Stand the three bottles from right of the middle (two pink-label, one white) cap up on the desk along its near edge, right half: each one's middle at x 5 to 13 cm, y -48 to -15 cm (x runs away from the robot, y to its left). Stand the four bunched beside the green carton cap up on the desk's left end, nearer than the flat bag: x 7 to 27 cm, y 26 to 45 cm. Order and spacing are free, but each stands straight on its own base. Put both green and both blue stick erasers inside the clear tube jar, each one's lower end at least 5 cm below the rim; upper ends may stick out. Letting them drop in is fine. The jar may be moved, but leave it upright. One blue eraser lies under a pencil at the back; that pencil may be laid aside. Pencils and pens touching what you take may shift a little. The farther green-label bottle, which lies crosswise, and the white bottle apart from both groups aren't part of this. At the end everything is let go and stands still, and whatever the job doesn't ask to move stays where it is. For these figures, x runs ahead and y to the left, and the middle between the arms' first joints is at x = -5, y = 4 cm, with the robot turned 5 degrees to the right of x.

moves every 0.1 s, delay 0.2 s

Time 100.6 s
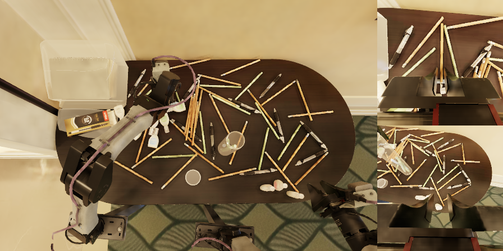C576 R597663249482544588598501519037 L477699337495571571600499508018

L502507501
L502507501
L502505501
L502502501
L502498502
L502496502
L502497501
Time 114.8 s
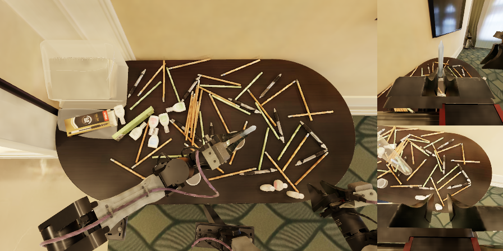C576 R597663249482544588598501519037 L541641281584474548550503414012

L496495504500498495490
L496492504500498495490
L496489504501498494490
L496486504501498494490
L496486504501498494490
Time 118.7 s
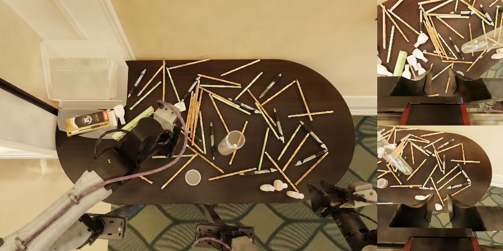C576 R597663249482544588598501519037 L487669286545572552584485448047

L452543471447485528500
L460535473449486525500
L471530478458489519500
L478527481466492515500
L486520481476496509500
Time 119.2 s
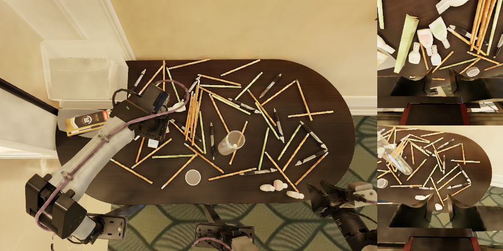C576 R597663249482544588598501519037 L471688290508599512597495475047

L495514486484499504500
L497506484489500502500
L497501484490500501500
L497500483490500501500
L497500483490500501500
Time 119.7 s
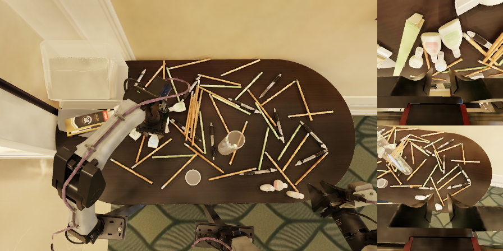C576 R597663249482544588598501519037 L468696291500600497598500481047

L497500483490500501500
L496500482490500501500
L496500483490500502500
L495500485492500502500
L496499489494500502500
L497499492496500501500
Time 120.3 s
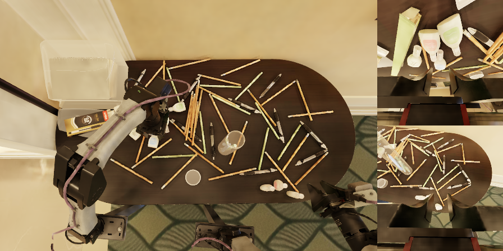C576 R597663249482544588598501519037 L468696289500600492598499481047

L498499496
hold
hold
hold
hold
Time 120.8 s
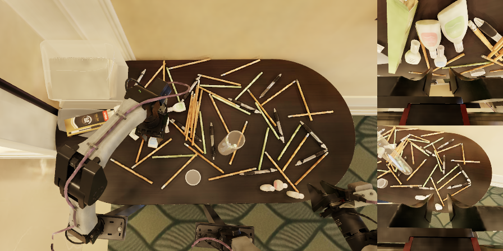C576 R597663249482544588598501519037 L467696287499599488598499481047

L500502501
L500503499500500501500
L500508499499500501500
L499512499498500502500
L500514500497500502500
L500513500
L500509501499500501500
L501506502
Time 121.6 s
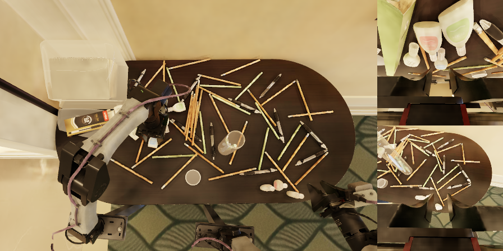C576 R597663249482544588598501519037 L467699286497599484598500481047

L501505502500500501500
L501506502
L501504502
L500502501
hold
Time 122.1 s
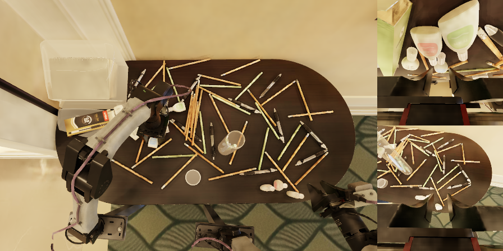C576 R597663249482544588598501519037 L467701286496598482598501481047

hold
hold
hold
hold
hold
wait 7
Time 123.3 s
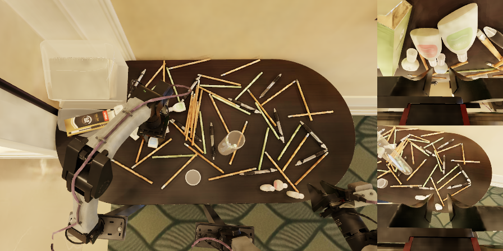C576 R597663249482544588598501519037 L467702287496598483598500481047

L500500499500500500460
L499500499500500500460
L499500499499500500463
L499500499499500500463
L500500499499501500463
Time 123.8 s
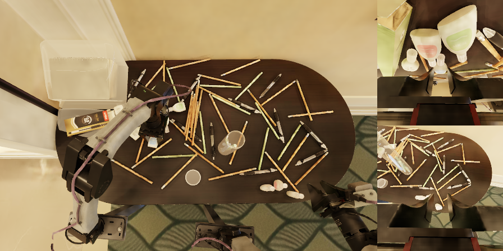C576 R597663249482544588598501519037 L467702287496599483598500481037

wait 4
L500496501502500500490
L500491502504500499490
L500481508510500498490
L500470515516499497490
L496453519530498497490
L493439522542497496490
L479439512550494498490
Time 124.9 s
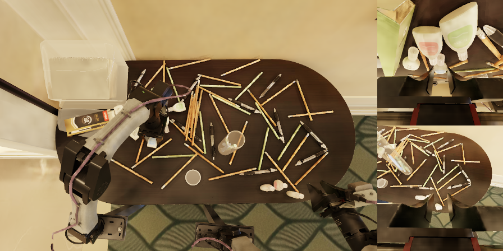C576 R597663249482544588598501519037 L467700287497599487598501481037

L471446506555491499490
L457461501555485500490
L448470505555480499490
L443471513556475497490
L441467519558471494490
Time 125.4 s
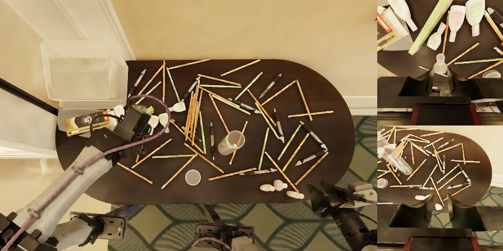C576 R597663249482544588598501519037 L452685278494593535599510490037

L439463522559466492490
L436460522559463491490
L435459521557460492490
L433457518555457493490
L431458515550454495490
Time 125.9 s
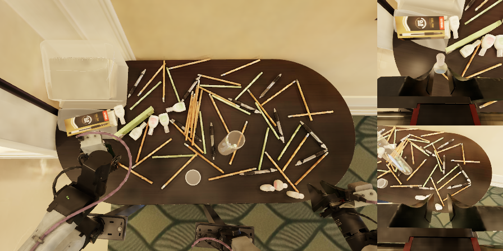C576 R597663249482544588598501519037 L426684274475562575596505528037

L428459512547452497490
L430464509542450501490
L432470505537450503490
L443485502529454506490
L451493500525457508490
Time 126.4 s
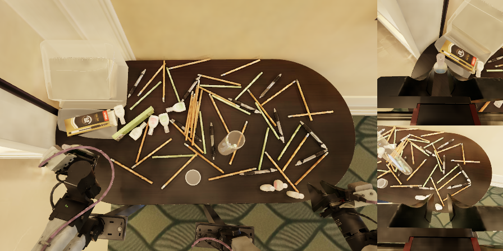C576 R597663249482544588598501519037 L400682276433529568568489572037

L468501500518468508490
L479503502513477508490
L490498507510487505490
L496496510507493503490
L498489510509496501490
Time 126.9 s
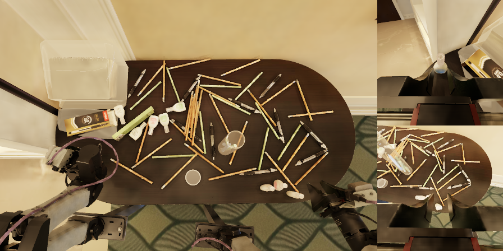C576 R597663249482544588598501519037 L386694273409519538538499592037

L498486509510496501490
L498485508511496501490
L498485508511496501490
L497485508511496501490
L497485508511496501490
L498486507510496501490
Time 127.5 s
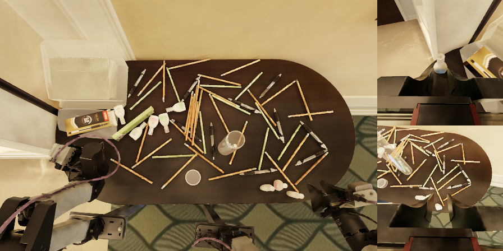C576 R597663249482544588598501519037 L385695273409519536537501593037

L498490505507497500490
L499494502504498500490
L499497500
hold
hold
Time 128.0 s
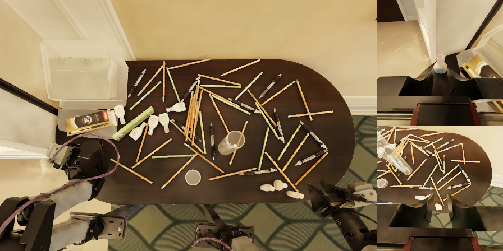C576 R597663249482544588598501519037 L385692275407515534534494594037

hold
hold
L501503500498501500490
L500507500496501500490
L500510500494501501490
L501513500493501501490
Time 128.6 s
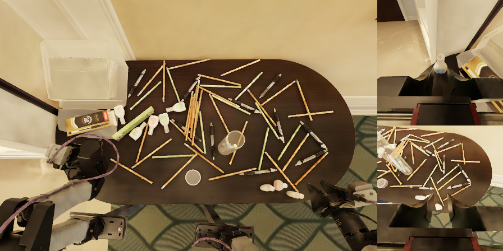C576 R597663249482544588598501519037 L385692275407515534533493594037

L501515500492501501490
L501513501493501501490
L501511501494501501490
L501510500494501500490
L501508500495501500490
